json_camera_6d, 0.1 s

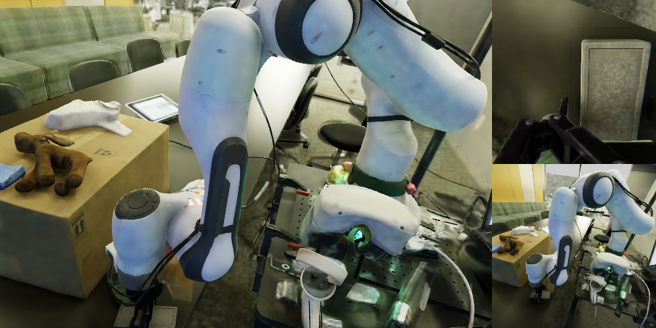R -220 349 648, -15 84 52, 4 53 -85, 76. Camera 678, 15 -84 -52
{"arm": {"position": [-0.220, 0.349, 0.648], "rotation": [0.988, 0.101, 0.112, 0.043, 0.527, -0.849], "gripper": 0.076}}

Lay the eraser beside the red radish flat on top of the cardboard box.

{"arm": {"position": [-0.218, 0.348, 0.647], "rotation": [0.989, 0.101, 0.107, 0.039, 0.525, -0.850], "gripper": 0.076}}
